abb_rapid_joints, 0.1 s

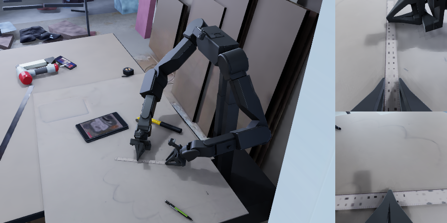R joints -52 -9 90 -43 -57 2 5, 510 233 20, 44 77 -46, 87 -50 0, 0. L joints -10 -34 2 95 30 -27 -30, 377 305 18, 71 -38 -59, -48 -88 -2, 21. Camera 832 1541 1220, -28 -77 -56, -94 34 0
T_ROB_R: MoveAbsJ [-51.6,-8.7,89.9,-42.7,-57.4,2.2,4.5], vmax, fine, tool0;
T_ROB_R: g_MoveTo 0.0;
T_ROB_L: MoveAbsJ [-10.2,-34.0,2.2,94.9,30.2,-27.4,-30.3], vmax, fine, tool0;
T_ROB_L: g_MoveTo 21.0;

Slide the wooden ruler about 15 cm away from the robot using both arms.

T_ROB_R: MoveAbsJ [-51.9,-8.4,89.8,-43.0,-57.5,2.6,4.7], vmax, fine, tool0;
T_ROB_L: MoveAbsJ [-10.2,-34.2,2.6,95.9,30.5,-26.8,-31.9], vmax, fine, tool0;
T_ROB_L: g_MoveTo 0.0;
